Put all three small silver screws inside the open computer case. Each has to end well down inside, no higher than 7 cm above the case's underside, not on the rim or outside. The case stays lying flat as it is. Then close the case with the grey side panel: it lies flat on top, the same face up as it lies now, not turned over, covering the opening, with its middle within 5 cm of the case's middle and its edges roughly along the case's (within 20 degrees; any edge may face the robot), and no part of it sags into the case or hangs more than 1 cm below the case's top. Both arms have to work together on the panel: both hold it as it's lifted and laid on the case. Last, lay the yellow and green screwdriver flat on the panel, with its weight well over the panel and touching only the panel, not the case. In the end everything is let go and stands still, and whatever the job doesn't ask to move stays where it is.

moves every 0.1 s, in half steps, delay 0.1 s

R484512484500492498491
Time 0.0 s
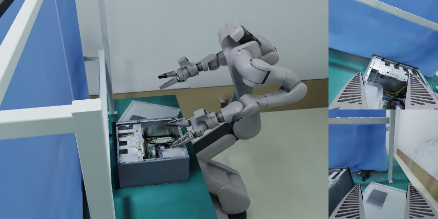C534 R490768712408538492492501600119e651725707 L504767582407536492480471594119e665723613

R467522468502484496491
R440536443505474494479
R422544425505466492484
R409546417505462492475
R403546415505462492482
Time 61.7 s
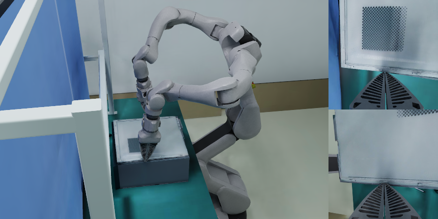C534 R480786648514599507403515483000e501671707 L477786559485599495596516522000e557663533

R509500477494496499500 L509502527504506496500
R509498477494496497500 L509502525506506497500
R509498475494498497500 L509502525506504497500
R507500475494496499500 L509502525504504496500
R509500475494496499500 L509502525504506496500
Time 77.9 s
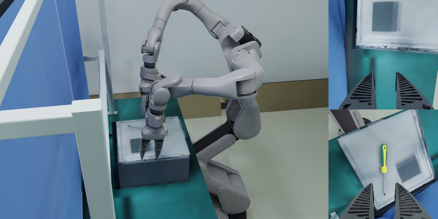C534 R474762626489598485475483405059e509648715 L482768544485599497597515520058e572653532

done
